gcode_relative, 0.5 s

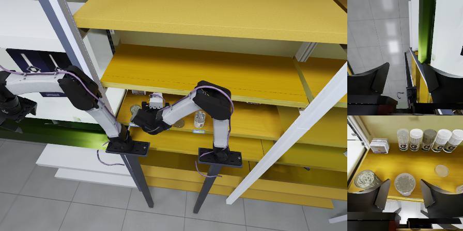R 181 105 109, 97 9 -22, 8 -100 -3, 78. L -33 632 205, 9 48 -87, 100 -7 6, 87. Camera -421 -54 841, 61 8 -79, 12 -99 0

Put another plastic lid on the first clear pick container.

T1 G91 G1 X-9.5 Y-24.2 Z41.8 A6.9 B1.5 C1.0 S78.1
